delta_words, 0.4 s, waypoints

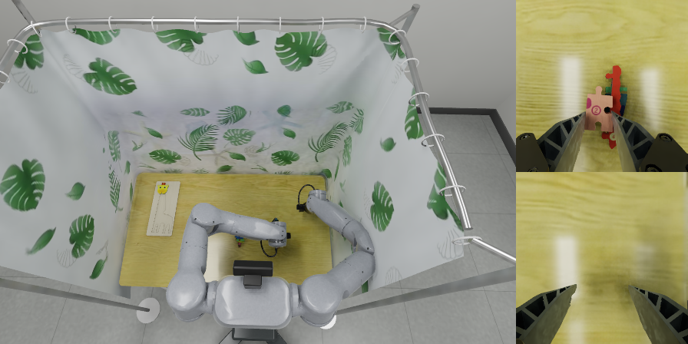R 269 1359 550, 1 97 22, 100 0 -4, 55. L 87 1349 400, 0 97 24, 100 0 1, 27. Camera 1407, 0 87 50, 100 0 0

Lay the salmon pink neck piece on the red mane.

R right 0 tipaway 0 close 1 L right 8 down 5 near 4 tipleft 1 close 7
